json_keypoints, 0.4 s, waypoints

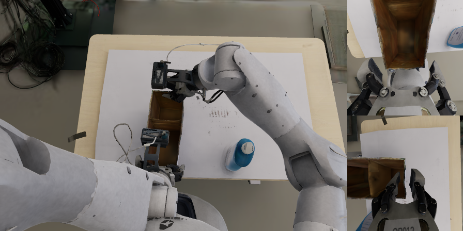R 486 25 160, 4 67 -74, 100 -5 1, 25. L 261 32 154, 43 -3 -90, -5 -100 1, 126. Camera 175 -7 882, 31 1 -95, 3 -100 0
{"right": {"points": [481.1, -55.1, 249.6, 463.5, 26.2, 160.2, 508.4, 23.7, 160.5]}, "left": {"points": [209.3, 34.8, 262.3, 257.6, -41.5, 154.6, 265.1, 104.5, 153.8]}}

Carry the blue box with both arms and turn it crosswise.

{"right": {"points": [480.7, -45.3, 237.5, 472.6, 35.5, 148.3, 497.6, 34.1, 148.3]}, "left": {"points": [214.2, 35.3, 250.7, 263.6, -36.7, 143.3, 270.3, 101.3, 142.7]}}
